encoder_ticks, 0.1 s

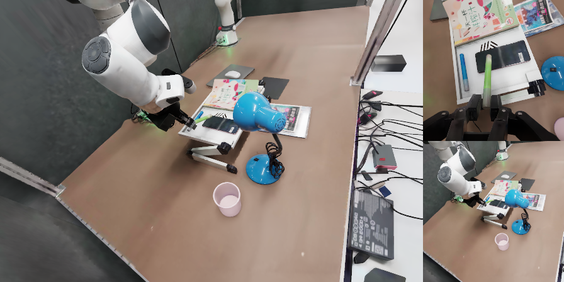R joints -20 7 -16 -115 22 103 -119, 448 -212 233, -5 43 -90, 96 -22 -16, 15. Camera 826 -547 642, -46 51 -73, 86 47 -21
1823,2127,1861,739,2301,3219,690,15

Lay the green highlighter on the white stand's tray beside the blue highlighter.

1814,2101,1861,670,2337,3236,590,0
